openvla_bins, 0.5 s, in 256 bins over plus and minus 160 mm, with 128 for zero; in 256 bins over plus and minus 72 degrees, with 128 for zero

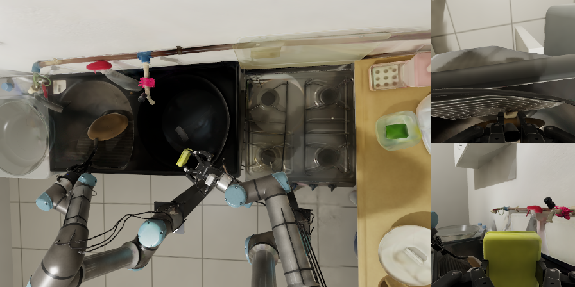R -122 60 1114, -83 -50 26, 48 -87 -13, 59. L -682 107 1447, 23 -51 83, -97 -13 19, 20. Camera 1320, -20 5 -98

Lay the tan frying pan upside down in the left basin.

128 128 128 128 128 128 55 125 118 138 128 128 130 0
